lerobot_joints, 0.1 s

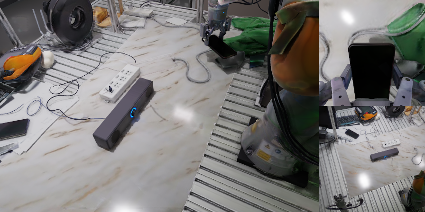R joints -45 33 -5 -97 3 53 -12, 341 -385 88, -3 3 -100, -60 -80 -1, 73. Camera 118 495 654, 34 -57 -74, -88 -47 -5
{"j1.pos": -44.9, "j2.pos": 33.2, "j3.pos": -4.5, "j4.pos": -96.5, "j5.pos": 2.5, "j6.pos": 52.8, "j7.pos": -12.1, "grip.pos": 83}

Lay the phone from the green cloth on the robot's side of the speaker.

{"j1.pos": -39.5, "j2.pos": 28.0, "j3.pos": -2.5, "j4.pos": -104.6, "j5.pos": 0.9, "j6.pos": 49.8, "j7.pos": -10.7, "grip.pos": 38}
